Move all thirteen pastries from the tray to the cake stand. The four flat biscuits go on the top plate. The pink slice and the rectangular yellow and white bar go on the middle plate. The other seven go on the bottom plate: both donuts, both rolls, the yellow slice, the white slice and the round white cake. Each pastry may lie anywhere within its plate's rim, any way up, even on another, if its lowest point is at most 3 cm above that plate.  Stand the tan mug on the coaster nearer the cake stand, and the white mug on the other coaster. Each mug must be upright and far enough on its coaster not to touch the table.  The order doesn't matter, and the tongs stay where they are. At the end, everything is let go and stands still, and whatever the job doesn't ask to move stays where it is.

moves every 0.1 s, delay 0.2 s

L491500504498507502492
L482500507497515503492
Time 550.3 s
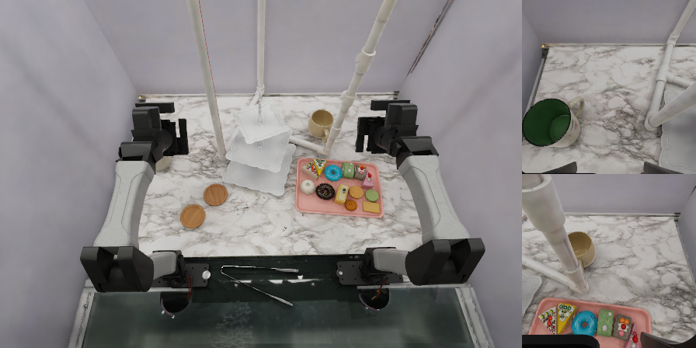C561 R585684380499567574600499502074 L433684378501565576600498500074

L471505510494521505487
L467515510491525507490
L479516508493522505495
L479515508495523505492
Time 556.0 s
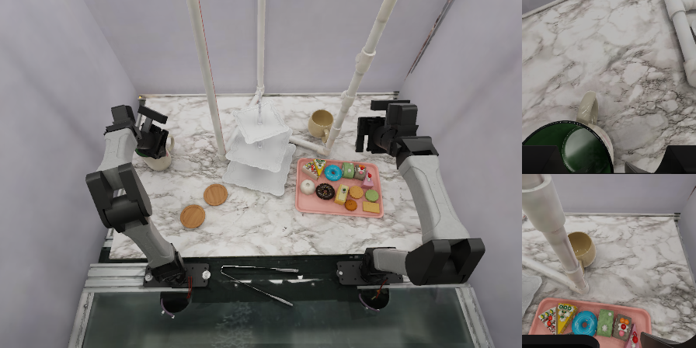C561 R585684380499567574600499502074 L411717393527581552588501453032

hold
hold
L500499500501500500468
L500499501501500500468
L500500499500500500483
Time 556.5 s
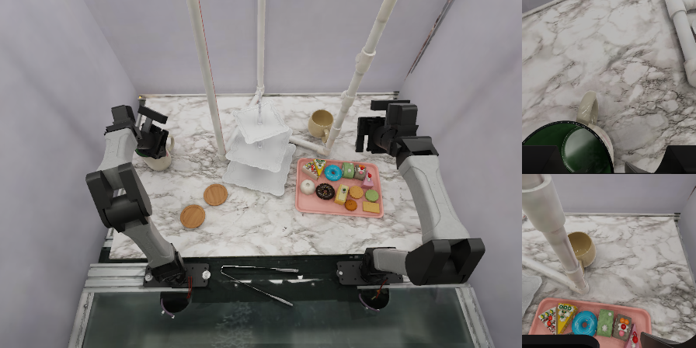C561 R585684380499567574600499502074 L411717393527581553588502453024

L500500498500500500494
L498481503505500502494
L497463507509500503494
L496451508511500504494
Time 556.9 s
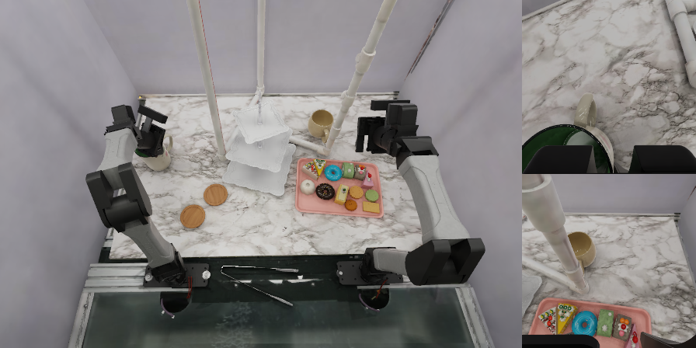C561 R585684380499567574600499502074 L411717394527580553588502453006

L496439510513500505494
L496428508513497505494
L497419505513495505494
L497426507514496506494
L506441500514492505494
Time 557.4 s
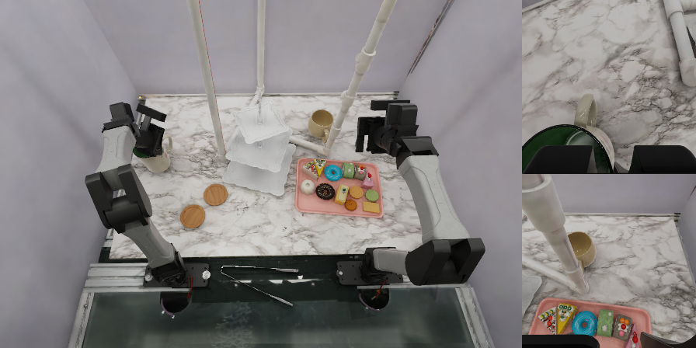C561 R585684380499567574600499502074 L411713391526583550589499455005

L516458489511487504494
L521469480508485502494
L523477472506482500494
L521481472506479500494
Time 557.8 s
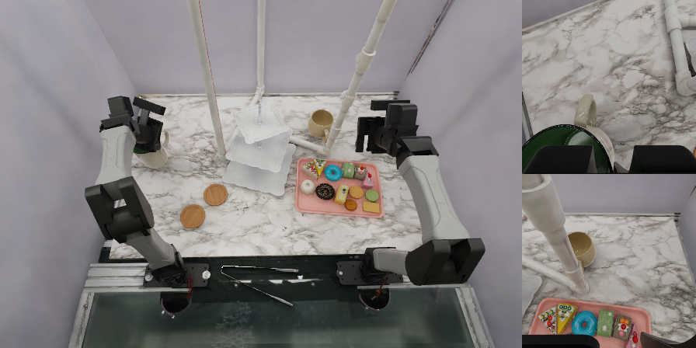C561 R585684380499567574600499502074 L415703388519581555593503463005

L517480475506479501494
L518479475507478500494
L518479475508477500494
L516481476508478500494
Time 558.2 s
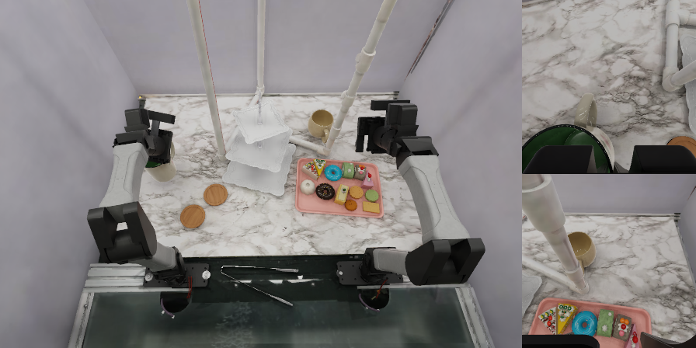C561 R585684380499567574600499502074 L424704377511583555598501479005

L516482475509477500494
L517484474509476500494
L515484475509477499494
L515485475509476498494
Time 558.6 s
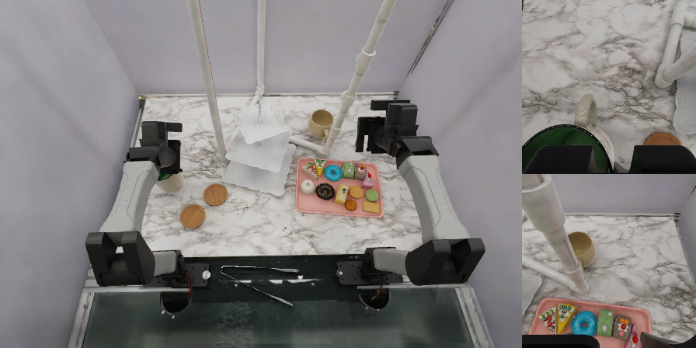C561 R585684380499567574600499502074 L432704367501582557600501497005

L515487475510475498494
L514488477510476499494
L513489477509477499494
L511491478508479499494
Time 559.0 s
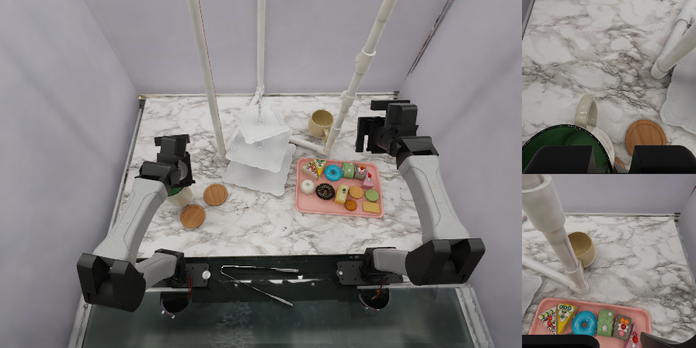C561 R585684380499567574600499502074 L441705356492582557599500514005

L511492479508481499494
L504489490509485499494
L501495500509488498494
L499500504509491499494
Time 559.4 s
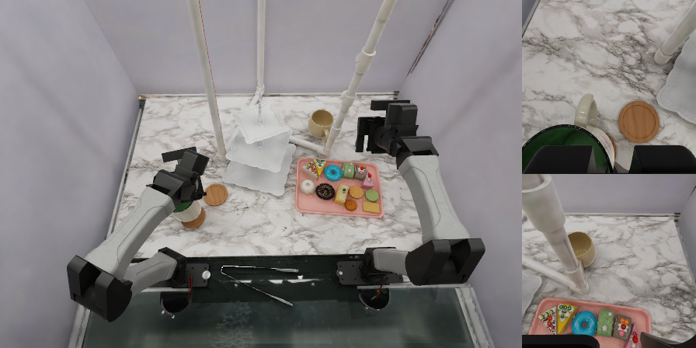C561 R585684380499567574600499502074 L447707346483582554596501528005

L500505503508494499494
L501503503507496499494
L500499504507497499494
L500497505507497500494
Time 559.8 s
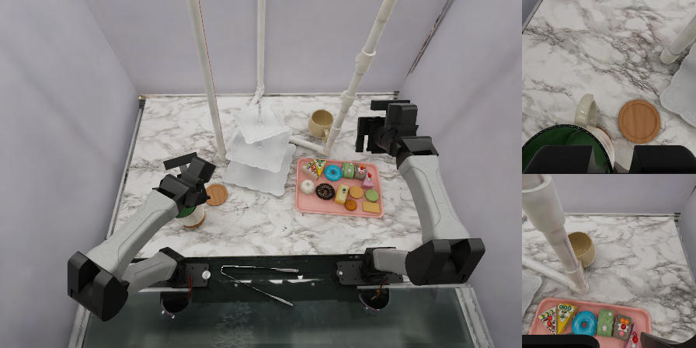C561 R585684380499567574600499502074 L448711345480582554594500535005

L499493505507498500494
L498493505505498501494
L497495505504499502494
L496497504503499502494
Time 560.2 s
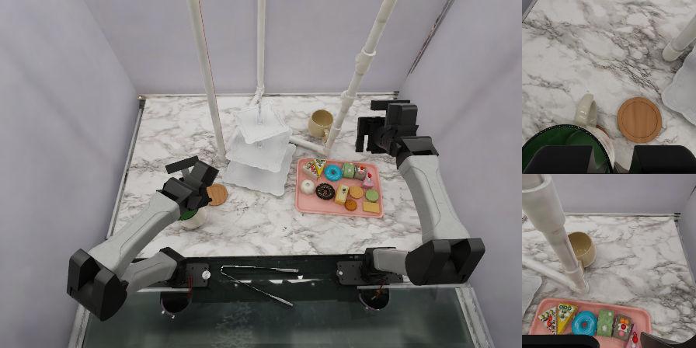C561 R585684380499567574600499502074 L449714345480581554593499537005

L496499504502499503494
L496499504502499503494
L496498503502499503494
L496497503
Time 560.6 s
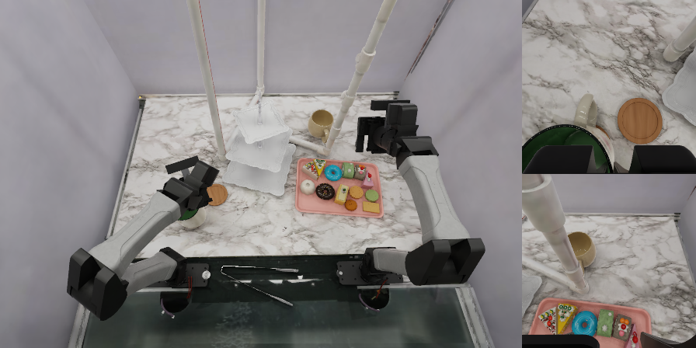C561 R585684380499567574600499502074 L449714345479581554593499537005

L497497503
L497497502
L497497502
L497496502
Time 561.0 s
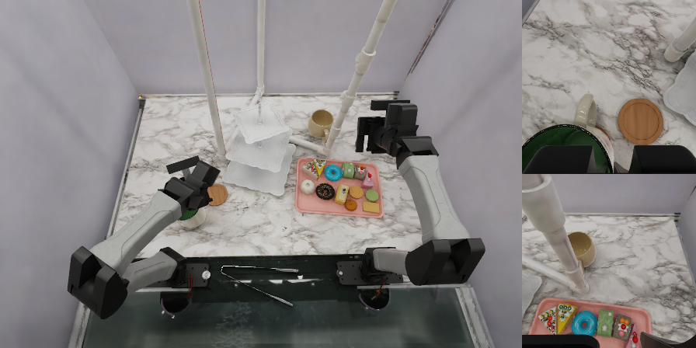C561 R585684380499567574600499502074 L449714345478581554593500537005

L497497502
L498497502
L499497502
L500497502
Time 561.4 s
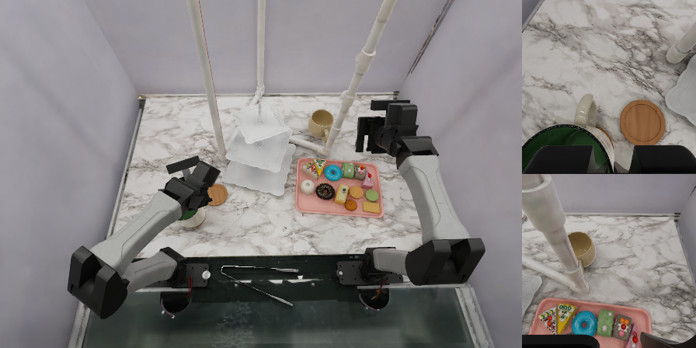C561 R585684380499567574600499502074 L448714345477580555593501538005

L500497501
L500497501
L500497501
L501497501
L501497501
L501497501
L501497501
L501498501
L501498501
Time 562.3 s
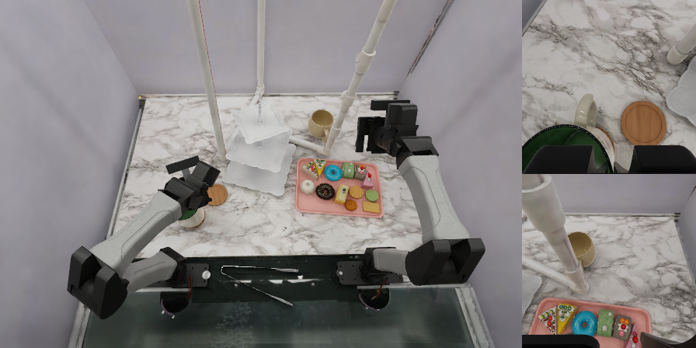C561 R585684380499567574600499502074 L448714345476580555593502538005

L501498501
L501498501
hold
L501498501
hold
L501498501
L501498501500500499526
L500498501500500499526
L501499501500500499522
L502504498
L504495500500501497500
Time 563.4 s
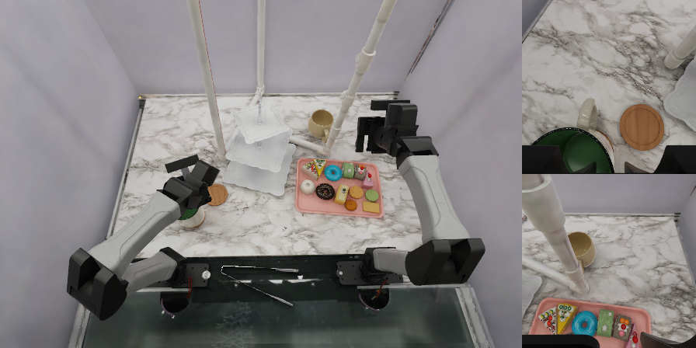C561 R585684380499567574600499502074 L448712346476578557593501538032

L506483503503501495500
L507476502503501495500
L507474499502500496500
L504473492499502495500
